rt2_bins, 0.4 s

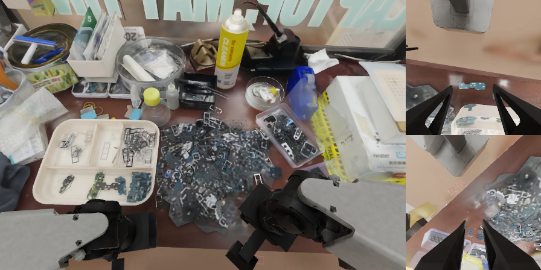R 368 -151 90, -1 0 -100, 71 71 -1, 33. L 353 124 28, 0 -1 -100, -9 100 -1, 79. Camera 323 -8 586, 45 -6 -89, -4 -100 5

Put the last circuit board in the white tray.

0 128 128 128 128 128 128 160 128 128 123 128 127 128 26
